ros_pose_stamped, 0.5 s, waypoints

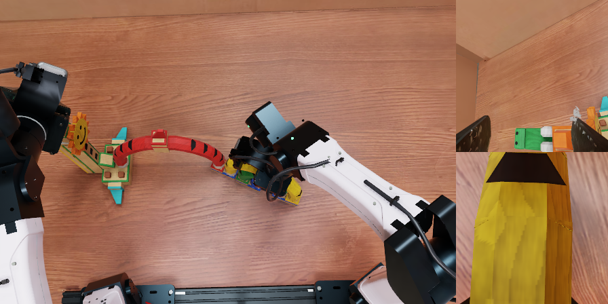R 254 -57 93, 7 15 -99, 91 -42 0, 28. L 316 333 355, 79 21 -57, -14 -85 -51, 55. Camera 19 24 908, 34 1 -94, -2 -100 -1
right_pose: {position: {x: 0.2538, y: -0.0574, z: 0.0926}, orientation: {x: -0.839, y: -0.538, z: -0.072, w: 0.044}}
right_gripper: {position: 0.0277}
left_pose: {position: {x: 0.3160, y: 0.3329, z: 0.3547}, orientation: {x: -0.869, y: 0.178, z: -0.413, w: 0.206}}
left_gripper: {position: 0.0550}

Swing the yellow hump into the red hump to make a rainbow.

right_pose: {position: {x: 0.2211, y: -0.0247, z: 0.0978}, orientation: {x: -0.942, y: -0.323, z: -0.090, w: 0.035}}
right_gripper: {position: 0.0000}
left_pose: {position: {x: 0.3160, y: 0.3329, z: 0.3550}, orientation: {x: -0.869, y: 0.179, z: -0.413, w: 0.206}}
left_gripper: {position: 0.0552}
